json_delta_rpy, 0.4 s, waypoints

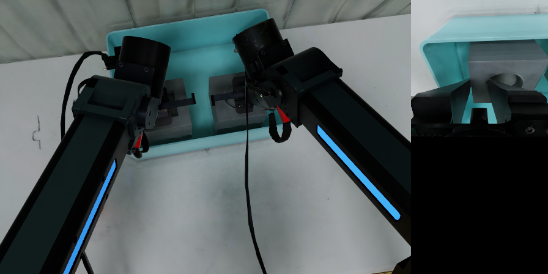R 525 -84 105, 34 1 -94, -3 100 0, 24. L 507 120 130, 35 6 -93, -8 100 3, 20. Camera 264 38 760, 28 -3 -96, -11 -99 0

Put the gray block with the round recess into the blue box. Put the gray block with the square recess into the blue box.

{"right": {"position": {"x": 1.9, "y": -4.3, "z": -21.1}, "rotation": {"roll": -1.1, "pitch": -0.3, "yaw": -0.5}, "grip": 0.00}, "left": {"position": {"x": 4.3, "y": -5.4, "z": -41.5}, "rotation": {"roll": -2.0, "pitch": -0.5, "yaw": -0.5}, "grip": 0.00}}
